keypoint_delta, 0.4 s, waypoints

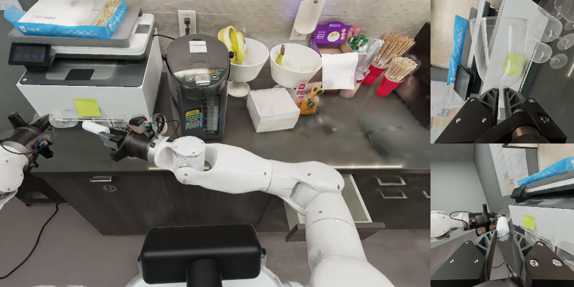R -284 508 428, -92 8 39, 40 25 88, 15. L -487 554 510, 0 26 97, 30 92 -25, 7. Camera 756, 3 79 62, 100 -4 0

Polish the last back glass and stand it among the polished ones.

R500500500506503513494496487 L534464484505497499522507497
